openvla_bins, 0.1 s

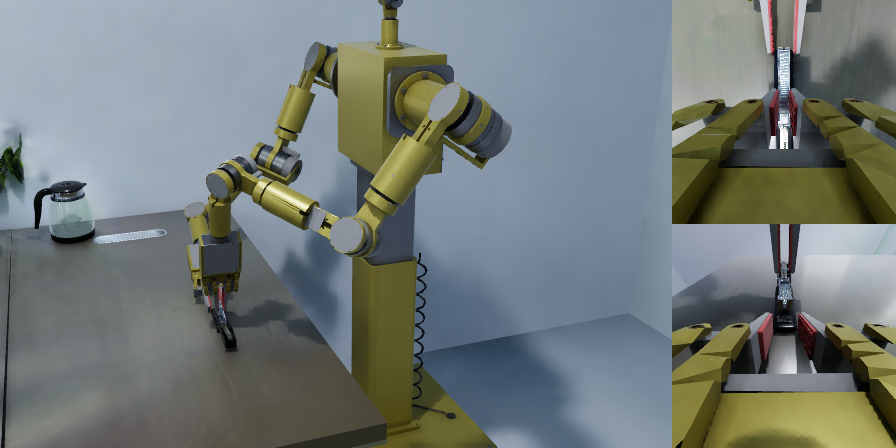R -302 201 1941, 27 68 -68, -96 10 -28, 28. L -276 189 1851, -9 79 61, 96 -10 27, 11. Base. Camera 872, 0 -94 -34

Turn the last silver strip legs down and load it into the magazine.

128 128 128 128 128 128 51 128 129 127 128 128 128 15 128 128 128
